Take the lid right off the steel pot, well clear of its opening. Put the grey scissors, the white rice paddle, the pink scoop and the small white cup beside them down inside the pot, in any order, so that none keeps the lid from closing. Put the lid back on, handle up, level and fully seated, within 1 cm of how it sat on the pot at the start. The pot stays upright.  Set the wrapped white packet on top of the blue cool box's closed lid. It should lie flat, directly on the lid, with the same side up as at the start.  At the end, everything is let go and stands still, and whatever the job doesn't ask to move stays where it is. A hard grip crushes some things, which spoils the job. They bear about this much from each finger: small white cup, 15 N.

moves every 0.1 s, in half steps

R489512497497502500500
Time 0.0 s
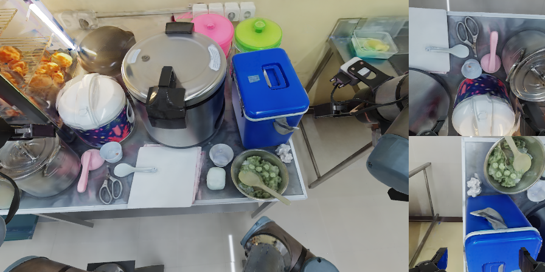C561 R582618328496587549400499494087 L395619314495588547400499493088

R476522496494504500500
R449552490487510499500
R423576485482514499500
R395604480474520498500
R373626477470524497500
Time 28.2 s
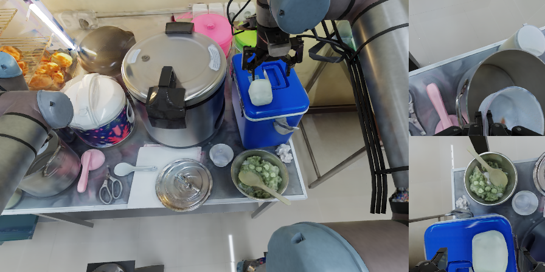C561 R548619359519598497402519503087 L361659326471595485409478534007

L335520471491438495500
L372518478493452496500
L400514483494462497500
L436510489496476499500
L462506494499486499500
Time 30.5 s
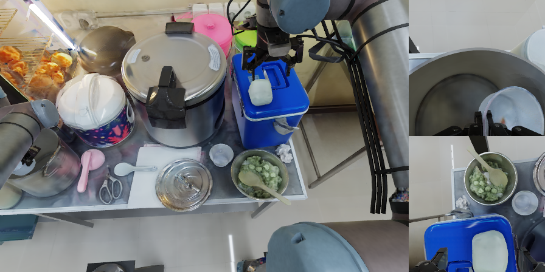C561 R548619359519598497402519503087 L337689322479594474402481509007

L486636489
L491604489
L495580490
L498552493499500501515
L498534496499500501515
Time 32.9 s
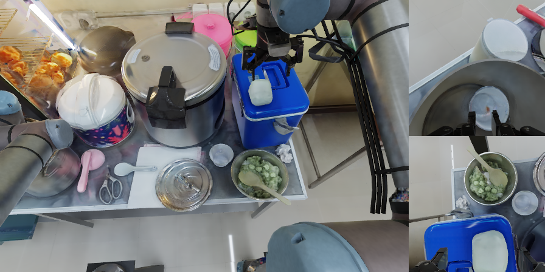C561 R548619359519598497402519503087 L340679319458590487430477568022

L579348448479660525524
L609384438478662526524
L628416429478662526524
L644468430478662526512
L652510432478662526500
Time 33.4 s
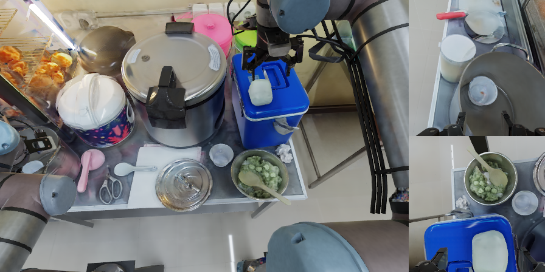C561 R548619359519598497402519503087 L356662310449584519508483598046

L643562448479662525500
L632602465479662525500
L611632484481660523500
L595648499481658523500
L572642508484642520500
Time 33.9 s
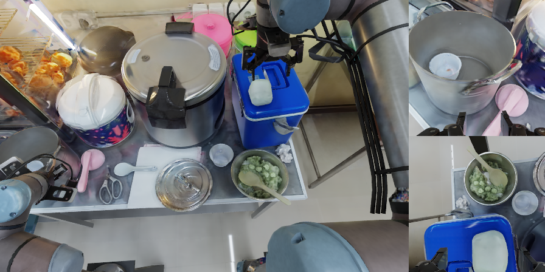C561 R548619359519598497402519503087 L375677305468583546579497561046

L555632511486628520500
L539606512489602517500
L526582511493580513500
L516552507495552509500
L509532503497530506500
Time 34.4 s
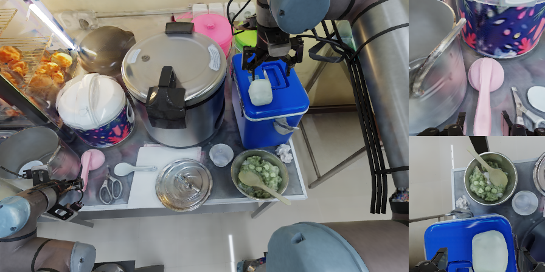C561 R548619359519598497402519503087 L381692307487584552599507515046

L504516501499516501500
L501508501500508500500
L501504501
hold
hold
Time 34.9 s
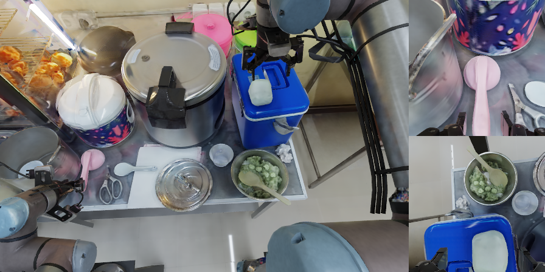C561 R548619359519598497402519503087 L381694307489584553599507509046

hold
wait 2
L497510506
L496520513
L494544527
L491564538
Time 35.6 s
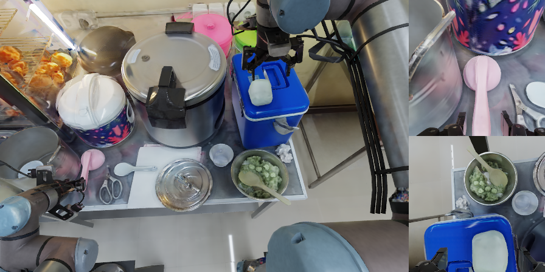C561 R548619359519598497402519503087 L381696309489584553599507509046

L490576546
L489580547
L490570540
L491556533
L494540524
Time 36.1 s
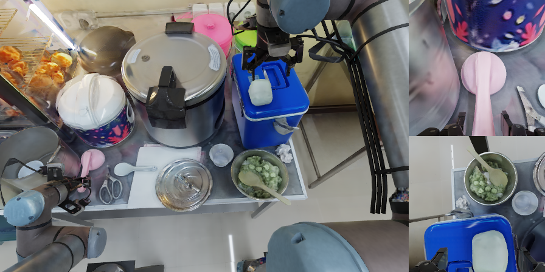C561 R548619359519598497402519503087 L379707315489584553599507509046

L496526518
L497516511500500503460
L499506507500500503460
L499502504499500501460
hold
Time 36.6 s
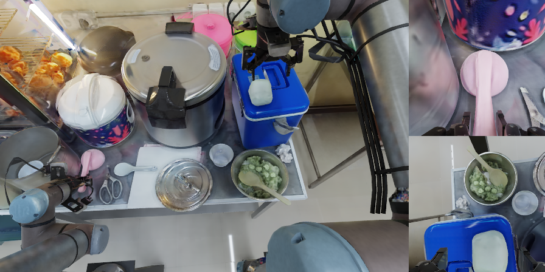C561 R548619359519598497402519503087 L379709316489584553599508509031

L500500503500498500466
L500498503500498500472
L501498501500498500472
L501498501500500500472
hold
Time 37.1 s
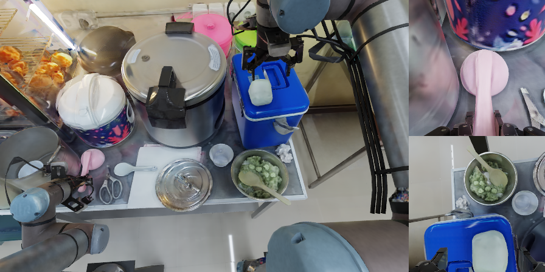C561 R548619359519598497402519503087 L379709317488584552599508510028

hold
hold
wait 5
L500482500
L501464501
L521422498496500499490
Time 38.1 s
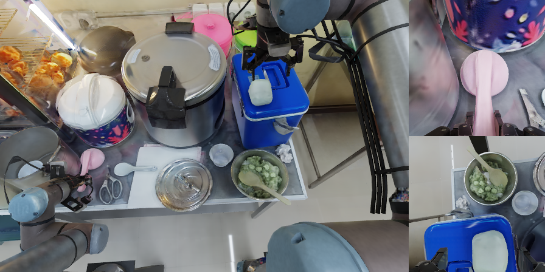C561 R548619359519598497402519503087 L379707317488584552599508509028

L539388493491502497490
L559348487484504496490
L570318481479504496490
L566294480476506496490
L557276477474506495490
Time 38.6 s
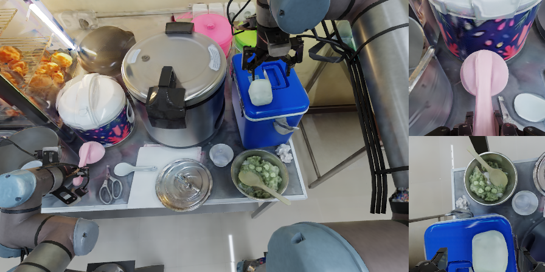C561 R548619359519598497402519503087 L387685316491589545600507507028

L529268481474506495490
L504266484473506494490
L452292498473506494490
L408318510474506495490
L358372525474506495490
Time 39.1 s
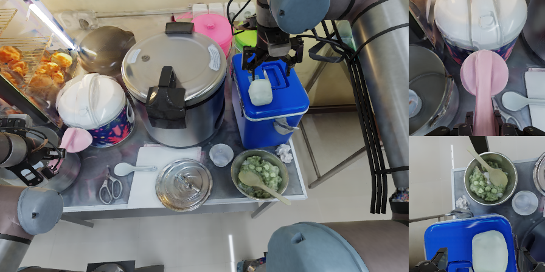C561 R548619359519598497402519503087 L385653316495594533600505503028

L320416536473506494490
L297462542473506494490
L286492545473506494490
L302512541477504495490
L320520536480504495490
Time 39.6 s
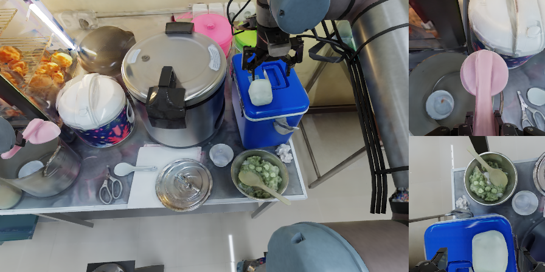C561 R548619359519598497402519503087 L357646322498598520600502500028

L358520528484504496490
L390518523487502496490
L428512515491502497490
L458508510494500497490
L477506503
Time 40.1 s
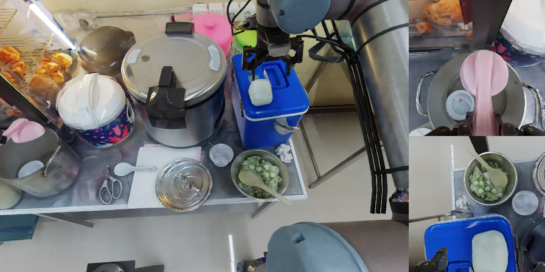C561 R548619359519598497402519503087 L341648325500599514600500498028

L490504502
L496502502
hold
hold
hold
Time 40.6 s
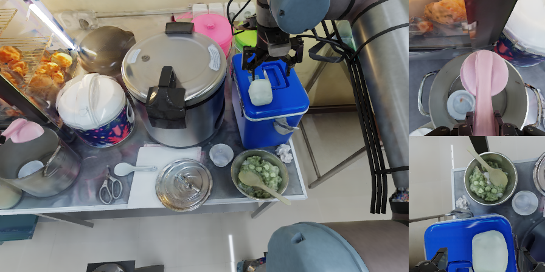C561 R548619359519598497402519503087 L340649326500599514600500498028

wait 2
L501516499500502500490
L501532499500504500490
L500568497500508500490
L501602496499512499490
L503642494499516499490
L501670493497518497490
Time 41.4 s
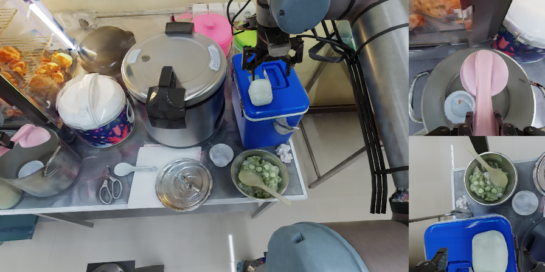C561 R548619359519598497402519503087 L340660325501599513600500494028

L501680490497516497490
L501680487499512499490
L502660486499508499490
L502638486
L503606489
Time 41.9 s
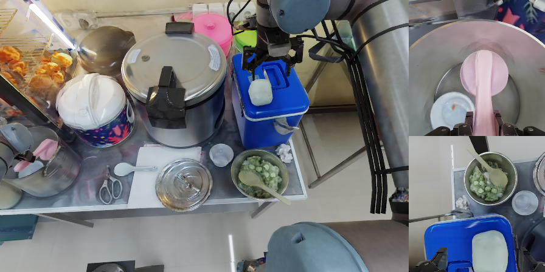C561 R548619359519598497402519503087 L341684324503599512599499488028

L501580490
L501554493500500500517
L500534494500500500517
L501520496500500500517
L500512497500500500517
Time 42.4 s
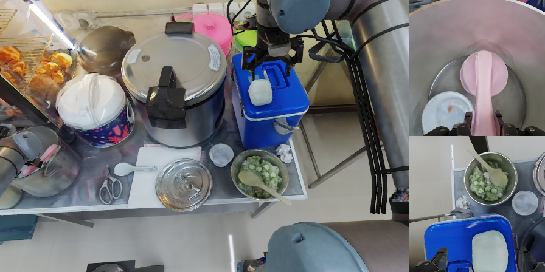C561 R548619359519598497402519503087 L341692323503599512599499488037

L500506497500500500515
L500504497
hold
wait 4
L500482500
L500466497
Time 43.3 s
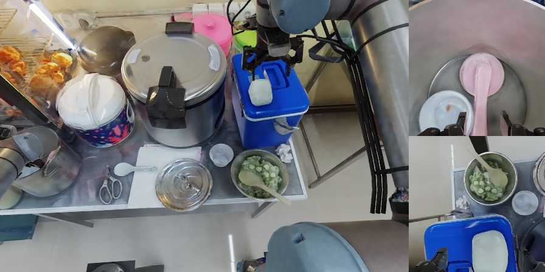C561 R548619359519598497402519503087 L341693323503599512599498488045

L505426494496496502500
L508388494493490502500
L539360488487484502500
L567342484483478500500
L612358474480476501489
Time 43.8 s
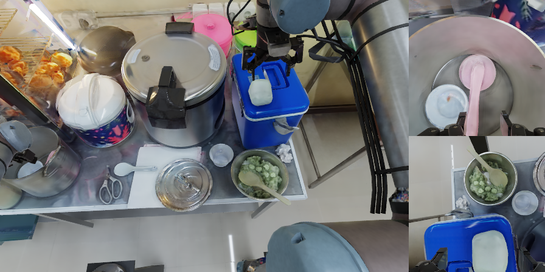C561 R548619359519598497402519503087 L345677321502600507600498494045

L650380466479472502489
L680420458477472501489
L697454455477472501490
L705492452476470502500
L709522450476470502500
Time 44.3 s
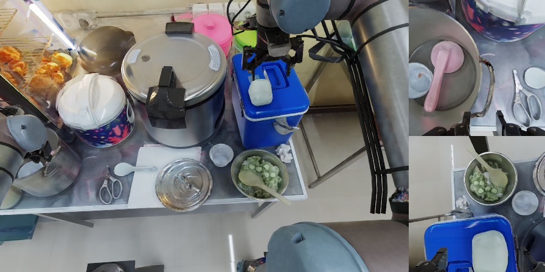C561 R548619359519598497402519503087 L371666316502600496600498508034

L701556451476470502500
L693584454476470502500
L663616459477472501500
L636638467477472501500
L597642476480476501500
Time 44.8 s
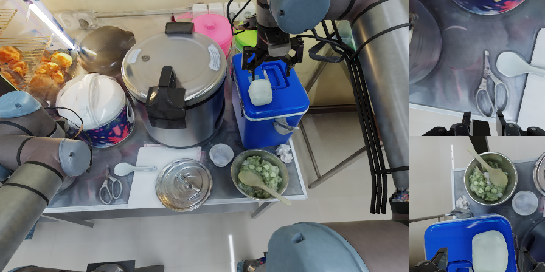C561 R548619359519598497402519503087 L398679310503599484597501523034

L567640481482478502500
L541616489486484500500
L524592492489486500500
L513562495493492502500
L506538497496494502500
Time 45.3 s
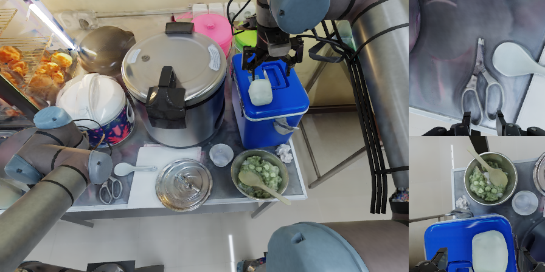C561 R548619359519598497402519503087 L404696308504597477595503531034

L503520500
L501510499
L500504500
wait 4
L501512499
L501524496
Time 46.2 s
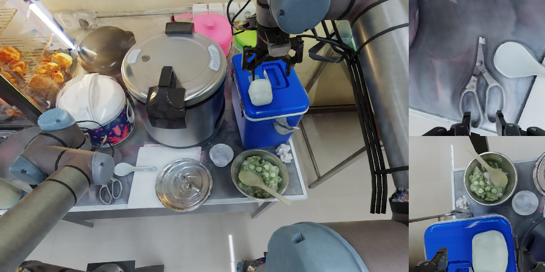C561 R548619359519598497402519503087 L405698308504597477594504533034

L504552490
L504574484
L507586481
L505592480
L504578482
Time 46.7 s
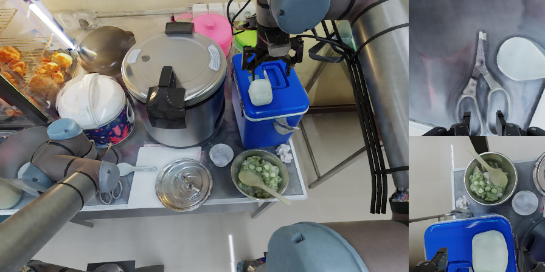C561 R548619359519598497402519503087 L405708306504597477594504532034

L504564484
L504546487
L503532491
L503520494500500497466
L503510497500500497466
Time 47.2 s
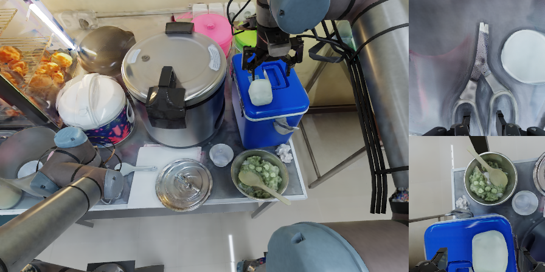C561 R548619359519598497402519503087 L406715304504597477594504533034

L501504499500500497466
hold
L500500500500502500477
L500500500500502500477
L500500500500500500477
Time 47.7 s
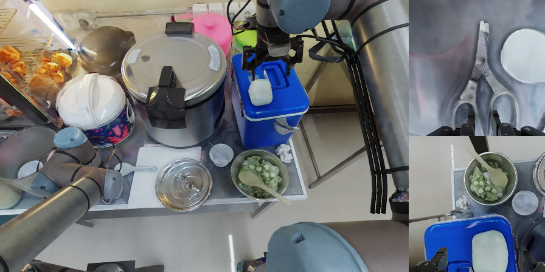C561 R548619359519598497402519503087 L406716304505597477595503532023

hold
L499484501
L499466501
L484428502501516499490
L472394504504530496490
L452358501507552493490
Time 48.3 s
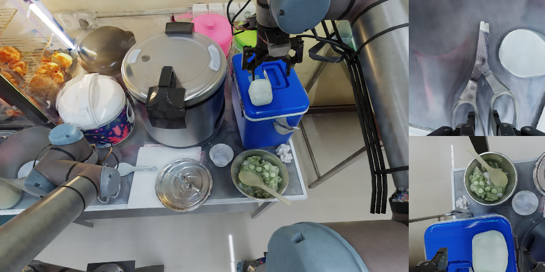C561 R548619359519598497402519503087 L404709304504597477596502527023

L436330498507566490490
L426310496508578488490
L418300494508584488490
L405300498508586488490
L394302502510588487490
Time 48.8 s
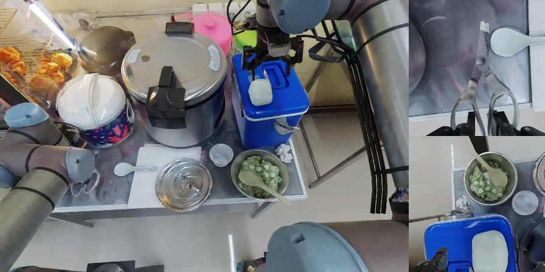C561 R548619359519598497402519503087 L393682304501598479599496488023

L369326516510588487490
L347350528510588487490
L326394544510590487490
L311434560508590488490
L302476572508590488490
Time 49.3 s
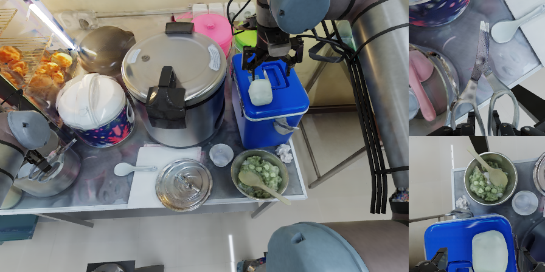C561 R548619359519598497402519503087 L371662309500599484583491444023

L298506579508590488490
L303526580508586488490
L308536580508584488490
L329536573507574490490
L349534564507566490490
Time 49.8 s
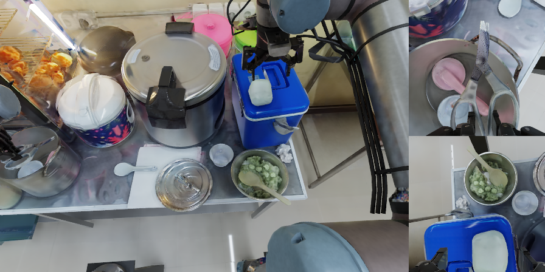C561 R548619359519598497402519503087 L342666321500599488550489414023

L381526550505550494490
L408520539505540494490
L440512526503526497490
L464506518503516497490
L480502509501508499490
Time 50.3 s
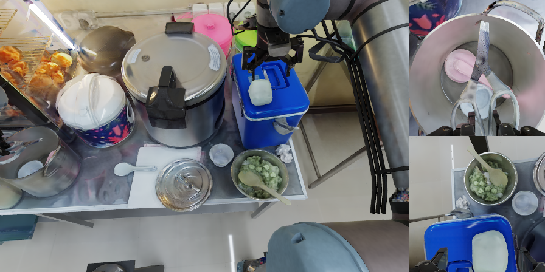C561 R548619359519598497402519503087 L330669326500599489532490406023

L490500505
L494498503
L497498503
hold
hold
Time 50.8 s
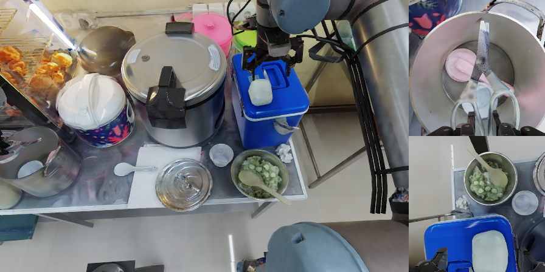C561 R548619359519598497402519503087 L329669327500599490531490405023

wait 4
L501516499
L500532497500500503490
L500570494499500504490
L500604492499500507490
L498634487497500509490
L500652486497500509490
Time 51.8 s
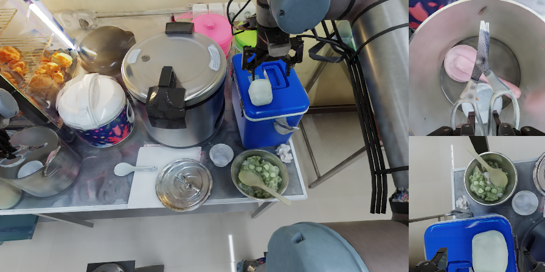C561 R548619359519598497402519503087 L328679327498599490531491405023

L501644484499500507490
L501632484
L501604487
L503580489
L503554491500500500514
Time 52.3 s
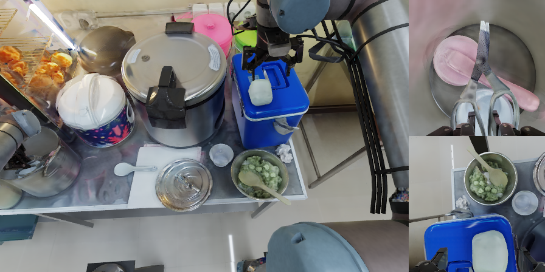C561 R548619359519598497402519503087 L328697325495599490531492405023

L501536493499500499511
L501522496499500499511
L500512497499500499511
L500508497499500499509
L500504497
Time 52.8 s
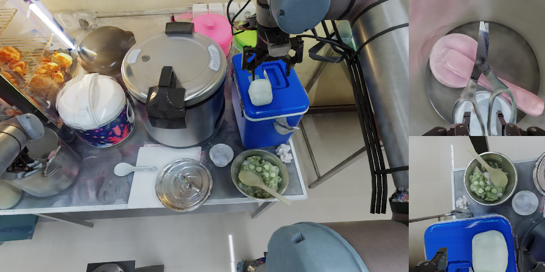C561 R548619359519598497402519503087 L328700325496599489532491406034

hold
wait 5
L501482501
L502466504
L510424501500478503500
L517386497499456504500
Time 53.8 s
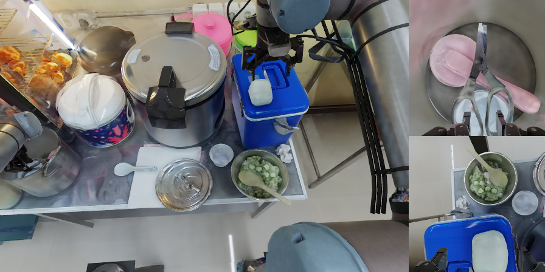C561 R548619359519598497402519503087 L329697324496599489534491406034

L546354492497424509500
L572332485496398510500
L613338483495380511511
L647352482493368513511
L678384484493362513511
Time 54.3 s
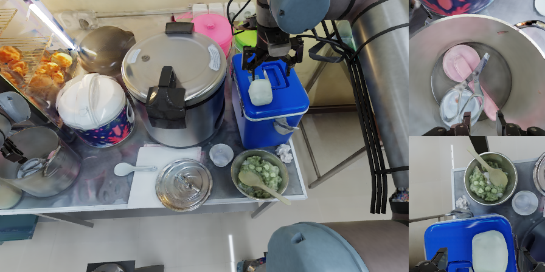C561 R548619359519598497402519503087 L341675323498599485576491435038

L699414485493360513511
L715444488492358514500
L726468488492356514500
L735488491492352514500
L743502493492348514500
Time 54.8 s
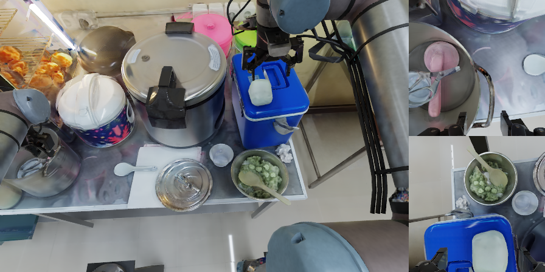C561 R548619359519598497402519503087 L370666322503598482600496498045

L746524499492346514500
L749544504492342514500
L742578515492336514500
L737606523492332514500
L719636531492332514500
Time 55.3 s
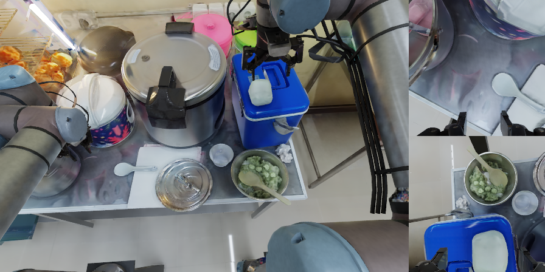C561 R548619359519598497402519503087 L399672323509598483581503559045

L701660538490332513500
L669668539490342513500
L643670539492354512500
L610648532493380510500
L581622525493404507500
